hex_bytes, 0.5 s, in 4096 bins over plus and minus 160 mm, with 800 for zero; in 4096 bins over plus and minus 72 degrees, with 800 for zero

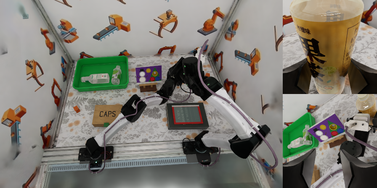R 160 627 524, -13 43 90, 83 54 -14, 47. L 238 870 701, 46 -10 88, 89 2 -46, 62. Camera 950, -2 85 52, 100 2 0

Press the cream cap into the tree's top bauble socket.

6054BD7068756E4AB87EED4F70E9286A297395D61D
